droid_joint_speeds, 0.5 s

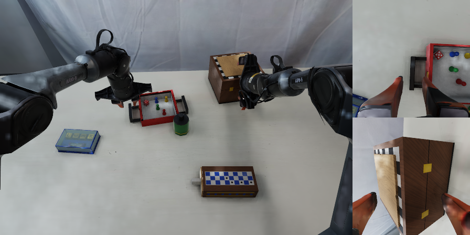R joints 4 119 -69 -6 -9 96, 539 -260 93, 82 6 -58, -57 -4 -82, 99. L joints -17 129 -102 11 54 -40, 477 120 74, 33 5 -94, 17 -99 1, 29. Camera -75 -37 592, 68 0 -73, -3 -100 -3

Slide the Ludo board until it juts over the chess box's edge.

[0.00, 0.10, -0.02, 0.03, -0.08, -0.04, 0.00, 0.00, 0.00, 0.00, 0.00, 0.00, 0.00, 0.70]
